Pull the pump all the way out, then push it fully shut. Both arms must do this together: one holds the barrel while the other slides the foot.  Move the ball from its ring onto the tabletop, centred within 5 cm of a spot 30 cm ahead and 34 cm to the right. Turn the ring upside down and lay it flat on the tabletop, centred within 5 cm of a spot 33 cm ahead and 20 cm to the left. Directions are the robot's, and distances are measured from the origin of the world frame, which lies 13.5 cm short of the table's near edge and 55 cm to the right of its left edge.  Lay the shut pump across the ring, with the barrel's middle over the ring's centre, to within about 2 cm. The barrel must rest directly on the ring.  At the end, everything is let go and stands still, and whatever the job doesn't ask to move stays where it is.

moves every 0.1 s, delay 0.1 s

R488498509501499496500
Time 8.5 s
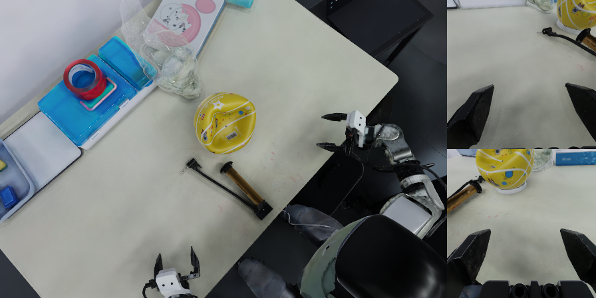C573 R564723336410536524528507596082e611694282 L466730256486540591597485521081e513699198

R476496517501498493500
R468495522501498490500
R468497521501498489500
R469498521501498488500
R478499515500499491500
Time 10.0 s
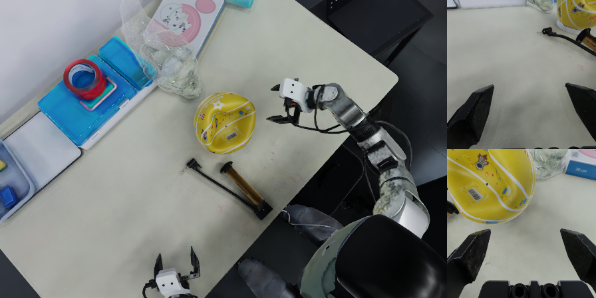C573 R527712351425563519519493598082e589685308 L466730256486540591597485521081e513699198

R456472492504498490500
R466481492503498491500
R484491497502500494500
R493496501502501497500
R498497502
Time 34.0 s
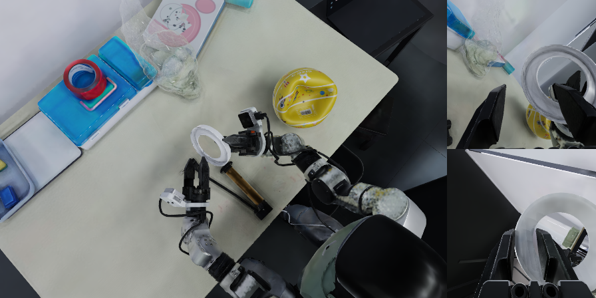C573 R494682315421440486438577514024e561696293 L480701311502483599561422485053e511701234

R500500497 L506497515
R499500497 L505497513500501500500
R499500497 L505497512
R500500497 L505497512
R499500497 L505497512
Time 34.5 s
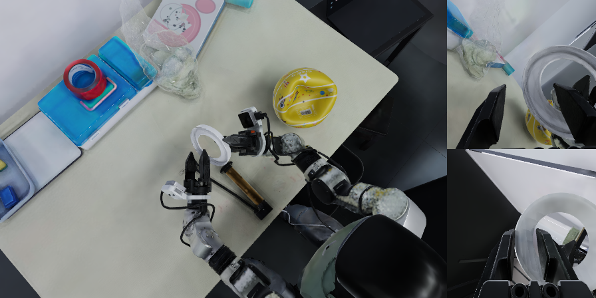C573 R494682315422440485438577515024e561696293 L481701315501483599560421486053e511699237

R499500497 L505497512
R499500497 L505497509
R500500497 L505497506
R500500497 L505497504
R500499497 L505497504
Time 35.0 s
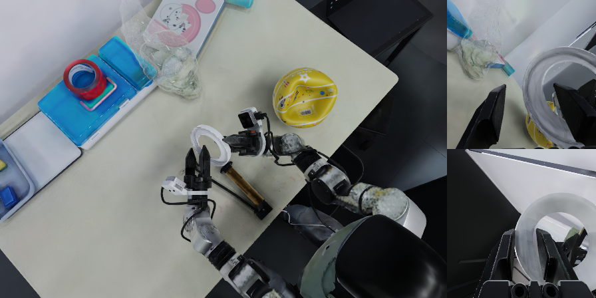C573 R494682315421440486438577514024e561696293 L481701317501483599560421486053e510698239

R500499497 L505497504500502502460
R500499497 L505497504500502502460
R499500497 L505497504500502502461
R500500497 L504497504500502502477
R500500497 L504497504500502502477
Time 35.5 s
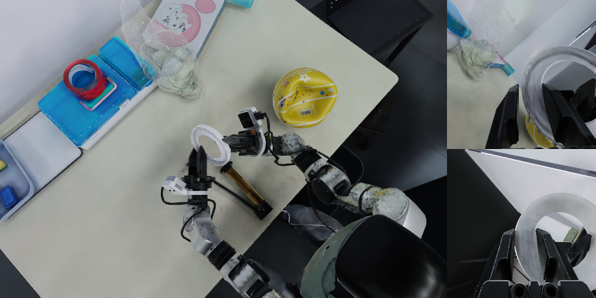C573 R494682315421440486438577515024e561696293 L481701317501483599560421486024e510698239

R499500497 L504498503500501501477
R499500496 L503497503
R499500496 L503497503
R499499496 L503497503
R499500496 L503497503
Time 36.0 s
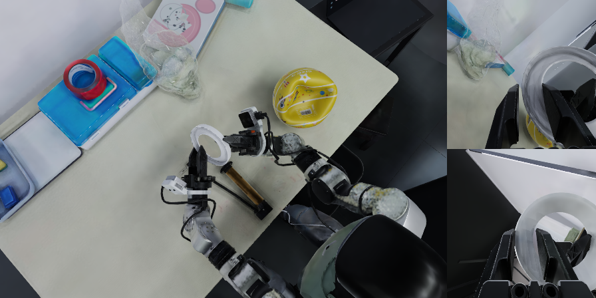C573 R495682315422440486438577515024e561696293 L481700317502483599560422486024e510698239

R499500496 L503497503
R499500496 L503498503
R499500496 L503498503
R499500496 L503498503
R499500496 L503498503
R499500496 L503498503
R499500496 L503498502
R499500495 L502499501
R498500495 L502499501
R498501495
R498501495
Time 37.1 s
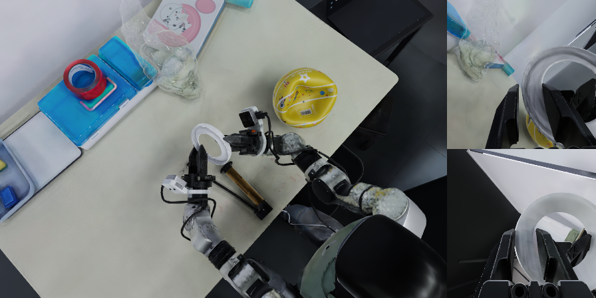C573 R495682315422439486438577515024e561696293 L481700318502483599561422485024e510698239

R498501495
R498501495
R498501495
R498501495500498499525
R498501495500498499525
R498501496500498500520
L497499499
L496499498
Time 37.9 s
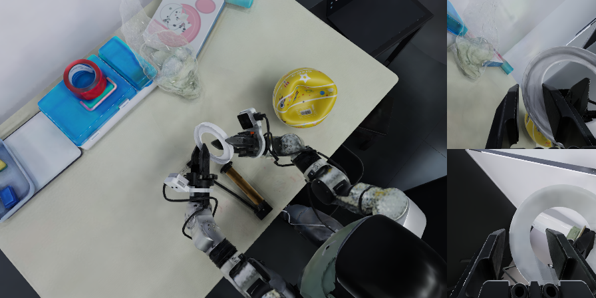C573 R494682314422440485438577513047e561696293 L483700319503483599560422485024e510698240

L497499498
L498500498
R512508503 L497500498
R523517505 L497501498
R529522506506502498500 L498502498
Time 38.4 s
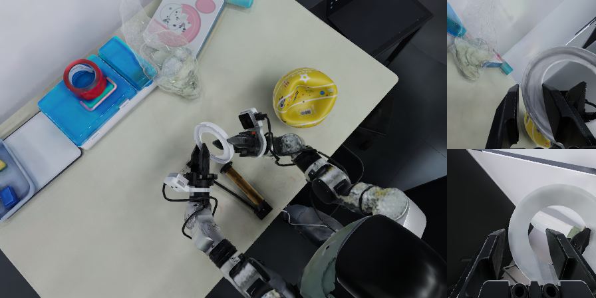C573 R496683315422439484437577514047e562697293 L483699319503483598561422484024e510698240

R528521506512503497500 L497501498
R520513504518505496500 L493505491496499503490
R513505503520506495500 L489509484492498505490
R509501502521507495506 L484514475486497508490
R508501504522508495506 L482516470483496510490
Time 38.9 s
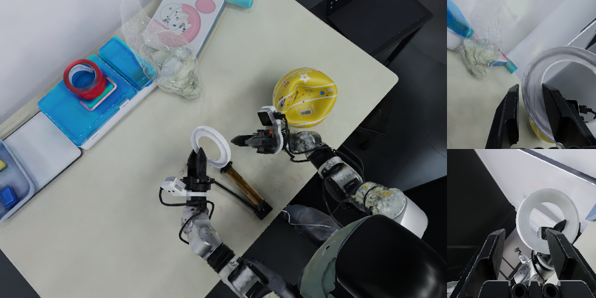C573 R506690317418448477443575533048e570699295 L480702315502489599564424490024e509699237

R507502504522508495505 L480516467481496511490
R508502504522508495500 L480516467481495511490
R508502504522507495500 L480516466481495511490
R508501505522507495500 L479517466482495511490
R508502505522508494500 L478517465482495511490
